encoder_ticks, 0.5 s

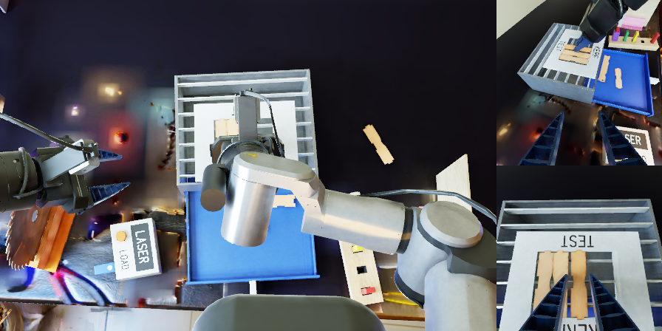R joints -59 -23 67 -93 -18 81 -13, 447 11 117, 57 4 -82, 8 -100 0, 28. L joints -13 74 -24 -97 -55 -50 -9, 364 226 187, 28 -75 -60, -94 -34 0, 45. Camera 134 2 1142, 25 1 -97, 2 -100 0
1379,1785,2806,988,1839,2972,1895,28,1900,2884,1779,941,1424,1477,1943,45

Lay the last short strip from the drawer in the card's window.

1375,1747,2800,921,1813,2980,1863,25,1900,2884,1779,941,1424,1477,1943,46
